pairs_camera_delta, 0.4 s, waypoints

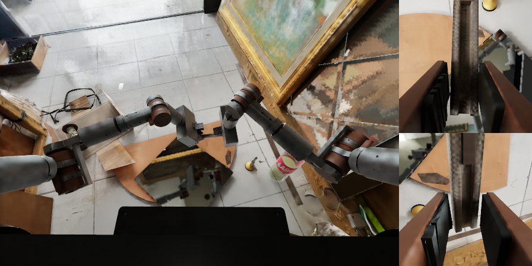R 114 0 833, 4 24 97, -13 -96 24, 21. L 1 12 835, 51 39 77, 13 85 -52, 20. Base. Camera 959, -1 -53 -85

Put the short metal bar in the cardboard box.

R: position x=+0 y=+0 z=+0 rotation rx=+0.1 ry=+0.0 rz=+0.0 grip=+15 | L: position x=+0 y=+0 z=+0 rotation rx=+0.0 ry=-0.1 rz=-0.1 grip=-20
